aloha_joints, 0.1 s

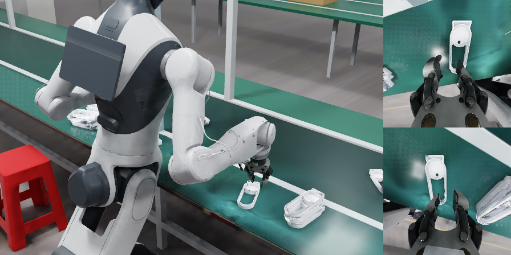R joints -115 -63 108 -122 -58 -23 75, 252 -345 82, 28 13 -95, 42 -91 0, 33. L joints 116 -78 -102 -126 70 -16 -74, 237 314 84, 30 -7 -95, -22 -98 1, 33. Camera -993 -1175 1011, 66 61 -43, 68 -73 0
[2.025, -1.357, -1.777, -2.195, 1.226, -0.273, -1.293, 0.28, -2.006, -1.106, 1.889, -2.138, -1.016, -0.405, 1.309, 0.27]

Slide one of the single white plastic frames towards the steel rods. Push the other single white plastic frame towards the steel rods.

[2.017, -1.341, -1.730, -2.167, 1.250, -0.243, -1.291, 0.27, -2.022, -1.063, 1.853, -2.116, -1.014, -0.369, 1.291, 0.27]
